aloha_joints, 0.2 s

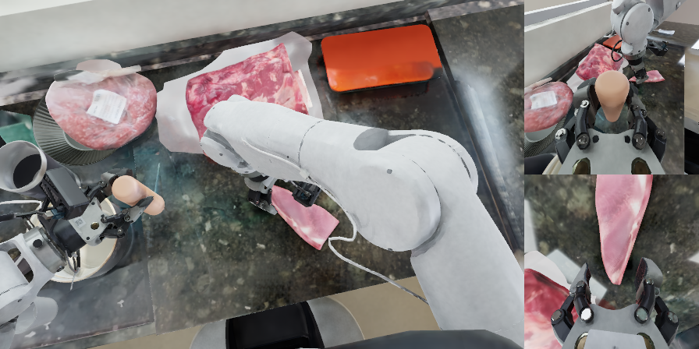R joints -160 104 117 -60 -127 0 -71, 389 -71 28, -28 -29 -92, -73 69 0, 83. L joints 89 -32 -82 -112 37 -38 -7, 406 175 208, 48 -86 -20, -87 -49 0, 45. Camera 212 1 845, 26 -6 -96, -21 -98 0
[1.557, -0.559, -1.435, -1.959, 0.649, -0.668, -0.127, 0.37, -2.787, 1.816, 2.046, -1.052, -2.216, -0.001, -1.243, 0.69]

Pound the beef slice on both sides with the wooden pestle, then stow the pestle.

[1.556, -0.556, -1.432, -1.959, 0.649, -0.666, -0.124, 0.00, -2.788, 1.817, 2.046, -1.049, -2.215, -0.001, -1.247, 0.68]
